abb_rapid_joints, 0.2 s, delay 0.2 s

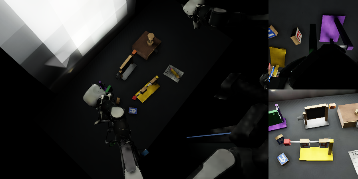R joints 3 -40 46 -61 -66 -13, 412 -369 191, 10 19 -98, 88 -47 0, 53, tips -47 -112 68, -47 -33 74, -30 -74 2, -42 -74 -12, -52 -71 -29. L joints 37 -45 62 87 28 -52, 503 242 142, 9 -42 -91, 98 20 0, 11, tips 12 -88 75, 12 -50 76, 18 -73 14, 36 -72 6, 55 -70 -2. Camera 239 317 1011, 19 -21 -96, -76 -65 0
T_ROB_R: MoveAbsJ [2.5,-39.9,45.8,-60.9,-66.2,-12.7], vmax, fine, tool0;
T_ROB_R: g_MoveTo 53.2;
T_ROB_R: Set_thumb [-47.1,-111.6,67.7];
T_ROB_R: Set_index [-47.3,-32.8,73.5];
T_ROB_R: Set_middle [-29.9,-74.4,2.2];
T_ROB_R: Set_ring [-41.6,-73.7,-11.5];
T_ROB_R: Set_little [-52.2,-71.3,-29.4];
T_ROB_L: MoveAbsJ [36.8,-44.7,61.8,87.1,27.7,-51.6], vmax, fine, tool0;
T_ROB_L: g_MoveTo 10.7;
T_ROB_L: Set_thumb [12.1,-87.6,75.1];
T_ROB_L: Set_index [12.0,-49.6,76.0];
T_ROB_L: Set_middle [18.4,-73.0,14.5];
T_ROB_L: Set_ring [36.4,-72.3,5.6];
T_ROB_L: Set_little [55.3,-70.4,-1.8];

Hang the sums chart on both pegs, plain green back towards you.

T_ROB_R: g_MoveTo 59.7;
T_ROB_R: Set_thumb [-47.1,-111.0,67.7];
T_ROB_R: Set_index [-47.3,-32.9,73.5];
T_ROB_L: MoveAbsJ [38.2,-48.2,66.8,90.6,24.1,-52.6], vmax, fine, tool0;
T_ROB_L: g_MoveTo 0.0;
